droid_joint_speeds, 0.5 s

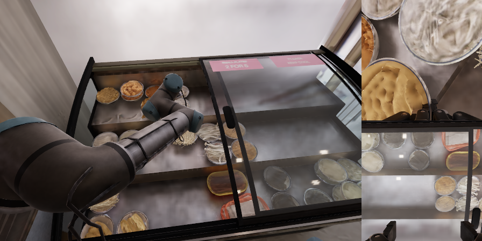R joints 44 -126 111 -95 -71 -42, 373 -471 616, 47 -1 -88, 1 100 -1, 87. L joints 52 -39 63 -124 -65 -158, 808 88 258, 38 24 -89, -76 -48 -45, 5. Camera 135 52 923, 67 -8 -74, -12 -99 0

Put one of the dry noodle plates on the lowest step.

[0.00, 0.00, 0.00, 0.00, 0.00, 0.00, 0.00, 0.00, 0.00, 0.00, 0.00, 0.00, -0.01, 1.00]
